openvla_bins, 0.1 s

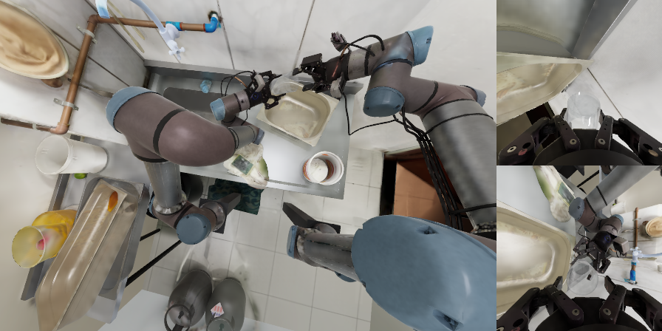R 197 -334 547, -67 -18 72, -67 -26 -69, 88. L 147 -351 606, 90 -42 13, -32 -83 -45, 68. Camera 773, -7 -11 -99

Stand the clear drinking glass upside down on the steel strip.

128 128 127 128 128 128 255 128 128 128 128 128 128 80
